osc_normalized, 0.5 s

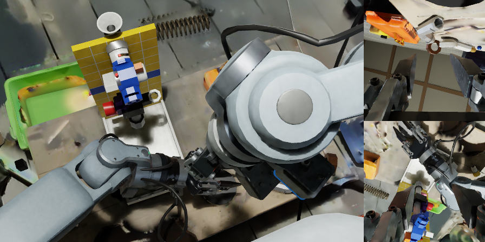R 268 -75 372, 23 11 -97, -44 90 0, 47. L 279 -172 75, -30 -85 -44, 95 -23 -22, 40. Camera 100 30 984, 35 -15 -92, -39 -92 0

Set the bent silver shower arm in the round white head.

[0.000, 0.000, 0.000, 0.000, 0.000, 0.000, 0.05, -0.165, -0.241, -0.120, 0.114, -0.378, -0.344, 0.20]
